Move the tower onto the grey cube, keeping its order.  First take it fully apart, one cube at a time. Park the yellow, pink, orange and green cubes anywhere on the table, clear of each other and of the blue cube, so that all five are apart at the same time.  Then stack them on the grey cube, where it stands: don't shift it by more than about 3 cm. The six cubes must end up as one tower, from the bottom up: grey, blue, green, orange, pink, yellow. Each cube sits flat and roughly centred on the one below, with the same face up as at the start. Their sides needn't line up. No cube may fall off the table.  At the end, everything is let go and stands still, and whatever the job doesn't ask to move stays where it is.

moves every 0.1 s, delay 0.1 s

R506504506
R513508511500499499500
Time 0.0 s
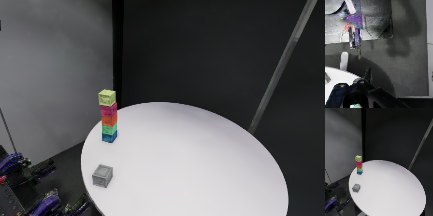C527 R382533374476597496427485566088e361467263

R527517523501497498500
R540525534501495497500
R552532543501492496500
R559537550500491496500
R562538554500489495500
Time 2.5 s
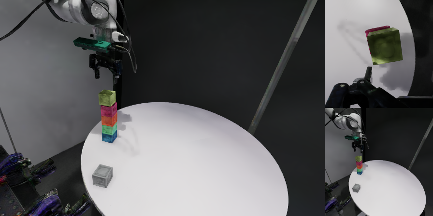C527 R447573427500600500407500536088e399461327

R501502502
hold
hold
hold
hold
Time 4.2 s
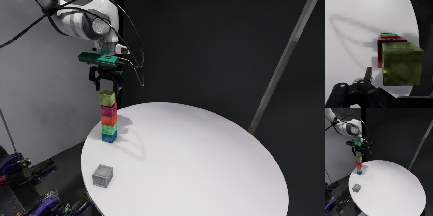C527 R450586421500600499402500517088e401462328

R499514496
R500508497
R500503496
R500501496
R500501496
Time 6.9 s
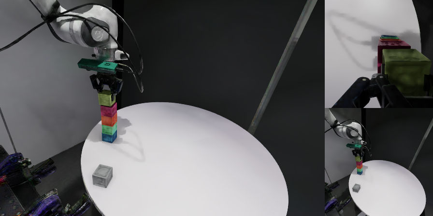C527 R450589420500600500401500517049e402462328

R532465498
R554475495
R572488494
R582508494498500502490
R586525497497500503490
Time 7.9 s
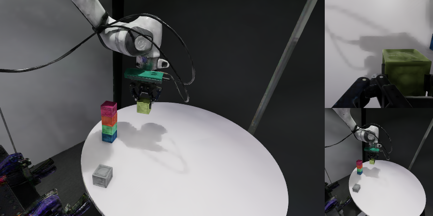C527 R494592414501600500402501518049e420473335

R569570510
R562576511
R557581511
R545577511
R536572511
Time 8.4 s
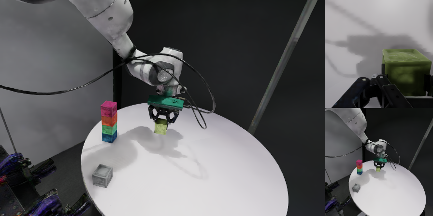C527 R515617412500600499402500518049e436492344

R526559511
R520547511
R515535510
R512526509
R510520507
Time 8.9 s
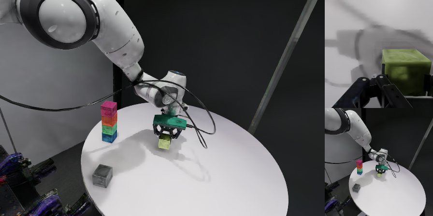C527 R520637413499600499402499518049e444509348

R509516506
R508513505
R507512505
R507509504
R506507504
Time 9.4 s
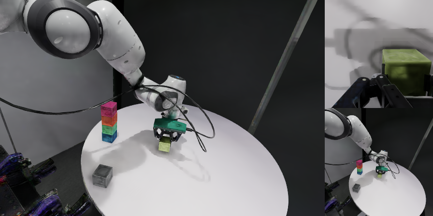C527 R521641414499600499402499518049e445513348

R506506504
R506505504
R506505504
R506505503
R505505503
R503504503
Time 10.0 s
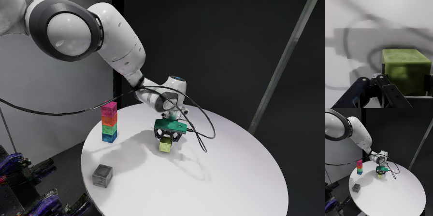C527 R522642414500600499401500517049e445514349

R501502503
R500500502
R499501502
hold
hold
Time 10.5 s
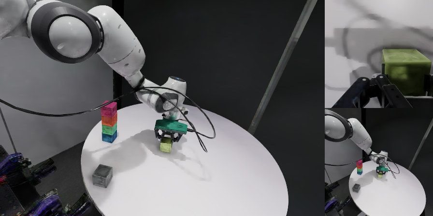C527 R523643415501600499401501516049e445515350

hold
R499501500500500501540
R499501500500500501540
R499501500500500501540
R499500499500500501532
R499488499500500500523
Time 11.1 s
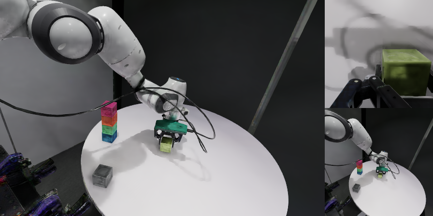C527 R523643415500600500401500517069e445515350

R499475499500500500514
R496451499500500500505
R491430498
R476413495
R461404491498500503500
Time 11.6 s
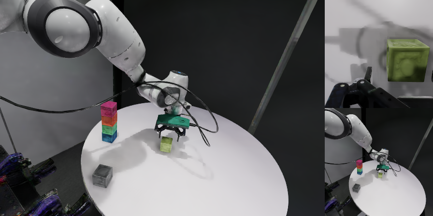C527 R525633418503600502401502517088e443510349

R441406488498500503500
R427412486497501504500
R413425484497502503500
R405435482497502503500
R398447481497502503500
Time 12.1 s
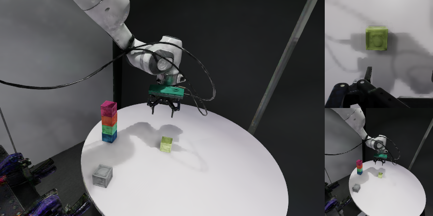C527 R510603421502600502401502515088e431487344

R395454479497502502500
R393464478497502502500
R393470478497502501500
R398481478498502500500
R404489479498503499500
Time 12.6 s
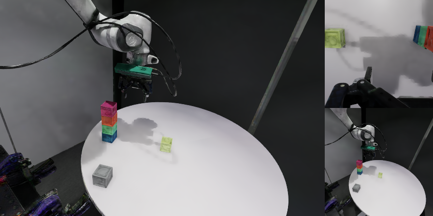C527 R476589423499600501401499514088e414470336

R425499480499503498500
R445507481499502498500
R469507482500502498500
R485505483500502498500
R494501485500502498500
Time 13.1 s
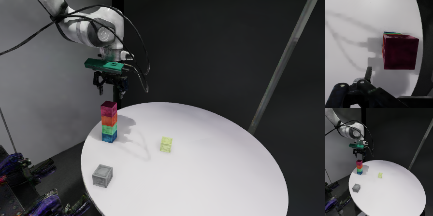C527 R453589422498600500401498515088e404464331

R496498487500502498500
R496496488
R496496488
R496497488
R497497491
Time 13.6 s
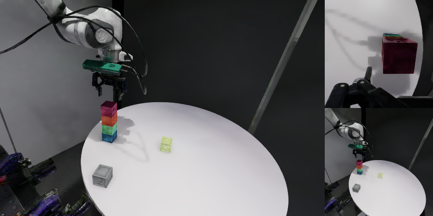C527 R452589420499600501401498516088e403463330

R498499495
hold
hold
R502502502
R502502502
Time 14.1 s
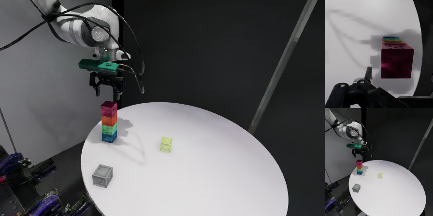C527 R451588418500600500401500517088e402462328

R502502502
R501502503
R501502503
R501502503
R501501503
R501501503
R501500503
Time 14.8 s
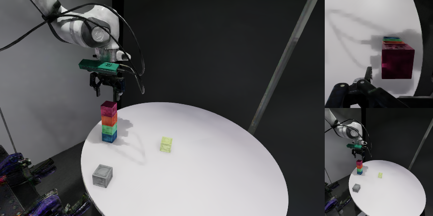C527 R451589418500600500401500517088e402462328

R501500502
hold
hold
hold
hold
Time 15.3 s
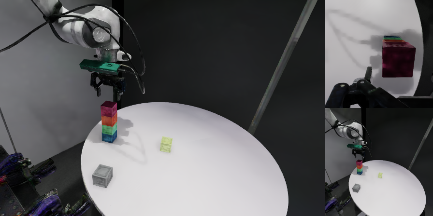C527 R452589419500600500401500517088e403463329

hold
R500507499
R500515500
R500525500
R501533501
R501533500
R500529499
R500522499
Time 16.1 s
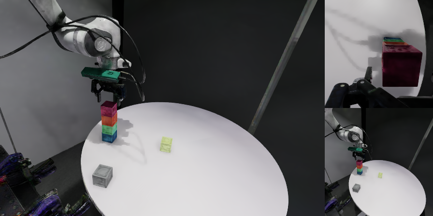C527 R452597419499600500401499516088e405465332

R501516498
R501509498
R501504498
R501501498
R501500498
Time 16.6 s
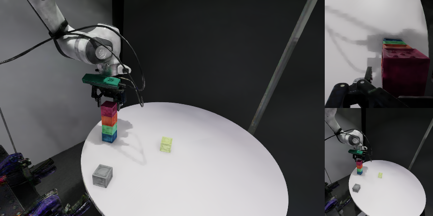C527 R451603420499600500401499516088e407467335

R501500497
R501500496
R500500496
R500499497
R499498499
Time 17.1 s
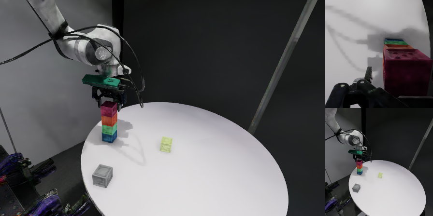C527 R452603419500600500401500517088e407467335

R499497499
R499497500
R499497499
R499498499
hold
hold
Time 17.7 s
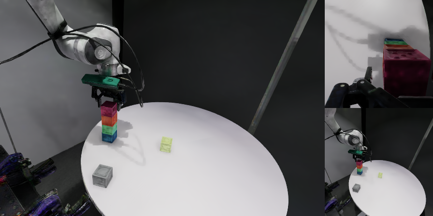C527 R452603419500600501401500517088e407467335

hold
hold
hold
R500501500499500500460
R500501500499500500460
R500501500499500500460
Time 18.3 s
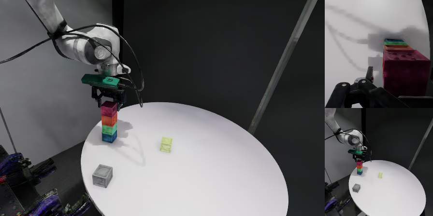C527 R452602419500600500401500517081e407466335

R500501500499500500460
R500501500499500500460
R500500500499500500460
R501491500499500500460
R502481501499500501460
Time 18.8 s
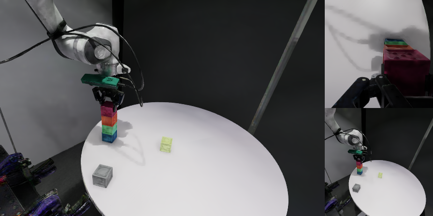C527 R452602419501600500401501517049e406466334

R514469504500500501460
R526459509500500501460
R547468514
R562481519
R570511521
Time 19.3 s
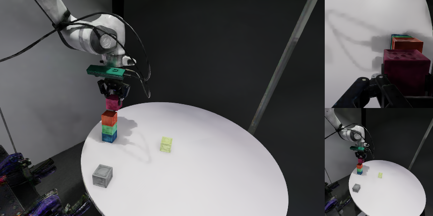C527 R459593421502600500402502518049e407466334

R572538525500497502490
R563564525500497503490
R555580526500497503490
R544588525501497502490
R537590525502497501490
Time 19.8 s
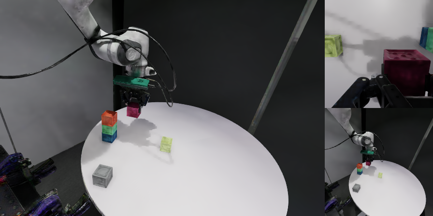C527 R481605424501600498402501519049e419477343

R528581522503497501490
R522571519503497500490
R518555516503497500490
R515543514503497499490
R513531512503497499490
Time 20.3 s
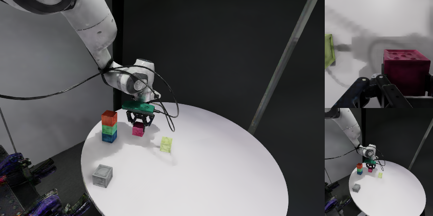C527 R487634427499600497402500519049e430496354

R511524511504498499490
R510518510504498500490
R509515509503498500490
R508512508503498500490
R508511508503498500490
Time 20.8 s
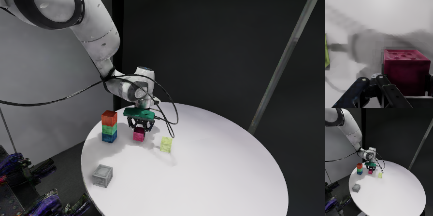C527 R488640428500600497402500518049e432501356

R508508507503498500490
R507507507503498499490
R507505507503498499490
R507504507503498499490
R507504507503498500490
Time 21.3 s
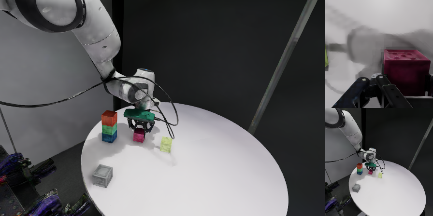C527 R488642428499600497402500518049e432503356

R507504506503498500490
R506504505503498500490
R504504504
R502502502
R500501502
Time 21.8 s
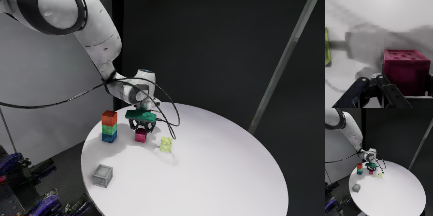C527 R490642429501600499401501516049e433504356

R499501502
R498501501
R497501501
R497501501
R497501501
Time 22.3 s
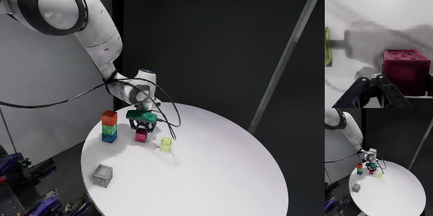C527 R491642429500600499401500516049e433504356

R498501501
R498501501500500500539
R498500501500500500539
R498500501500500500539
R498500501500500500532
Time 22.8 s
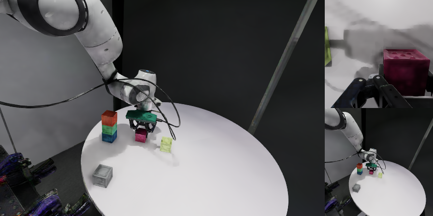C527 R490643429500600500401500516060e433504356

R500489499500500500523
R502479499500500500514
R501458498499500500505
R499440496
R493422492
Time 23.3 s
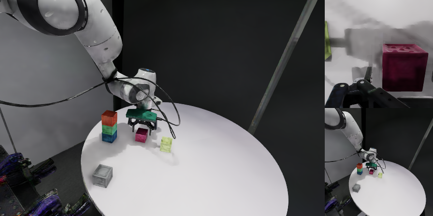C527 R491640432501600502401500516088e432502355

R486410486
R475406480497500502500
R467407475497500502500
R453419468496501502500
R442430463496501502500
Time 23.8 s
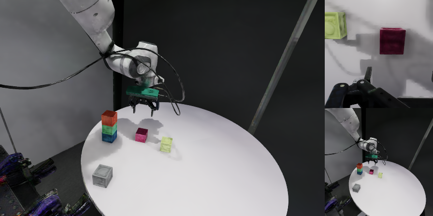C527 R489611434501600503401501515088e426487349

R428454458496502501500
R418473455496502501500
R418495455496503501500
R425508458497503500500
R443513464498503499500
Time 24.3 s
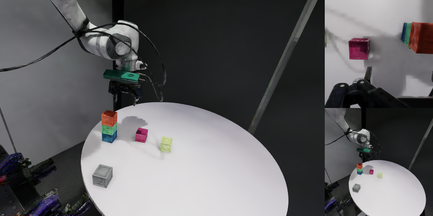C527 R465599427499600501401499514088e413471339

R458513469499503499500
R476506476499503498500
R488499481499503498500
R495494485499503498500
R498492488499503498500
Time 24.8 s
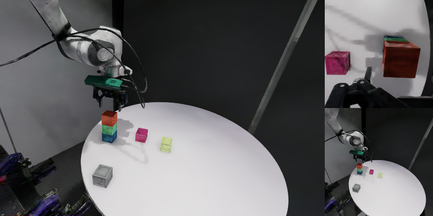C527 R452604421498600501401498514088e408468337

R498492489499503498500
R498493488499503498500
R498494489
R499496491
R501498495
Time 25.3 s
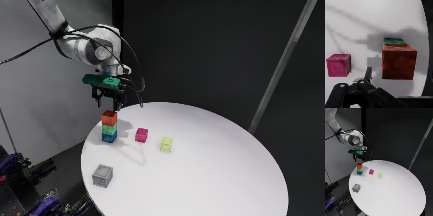C527 R452603419499600500401499517088e407467335

R501500498
R502501500
R502502502
R501502502
R501502502
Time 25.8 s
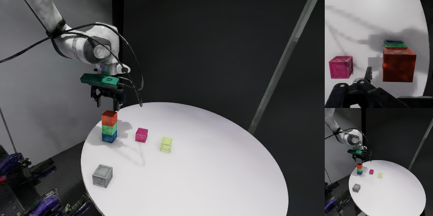C527 R451602418500600500401500517088e406466334

R501502502
R501502502
R501502502
R501502502
R501502502
R501502502
R501501502
R501500502
R501500502
hold
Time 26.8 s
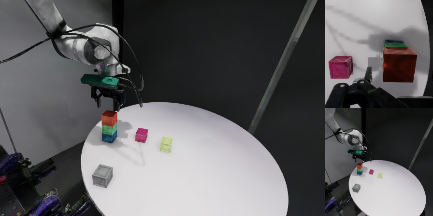C527 R452602418500600500401500517088e406466334

hold
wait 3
R499507503
R499514507
R499524508
R500532508
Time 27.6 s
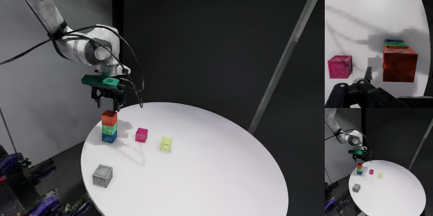C527 R452604419500600500401500516088e407467336

R501533506
R501530504
R502522503
R501515503
R501508503
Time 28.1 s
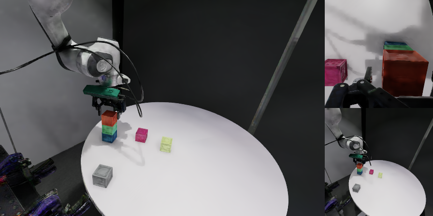C527 R451615420500600499401500516088e411472341

R501503503
R501500502
R501499502
hold
hold
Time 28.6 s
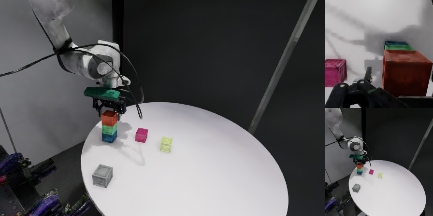C527 R452616420500600499401500516088e412473342

R500500500500501500460
R500500500500501500460
R500500500500500500460
R500500500500500500460
R500500500500500500460
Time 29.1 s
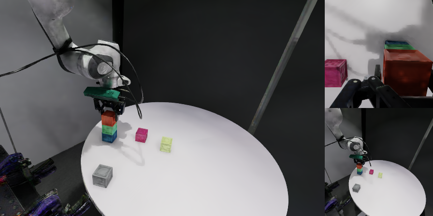C527 R452616421500600500401500517061e412473342

R500500500500500500460
R501490499500500500460
R502480497500500500460
R516472487500500500460
R529467476500500500460
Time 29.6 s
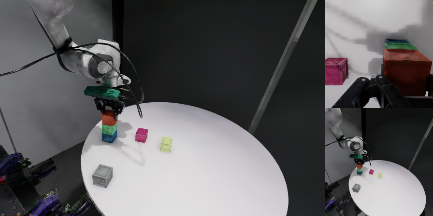C527 R453615421501600500401501517050e412472342

R548473459
R560483446498499502490
R565498438498498503490
R564510438498498504490
R559521442499497504490
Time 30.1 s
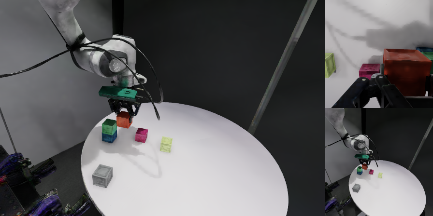C527 R474609408504600500402503519050e415471336

R557531448500497504490
R555541457501497503490
R556550463501498503490
R547554473502498503490
R539555481502498502490
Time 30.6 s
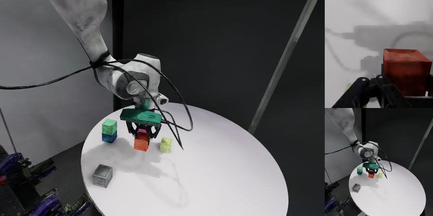C527 R496621386502600498402502519049e427476333

R527549491502498502490
R517542498502498502490
R510532503503498502490
R506524505503498501490
R504517505503498501490
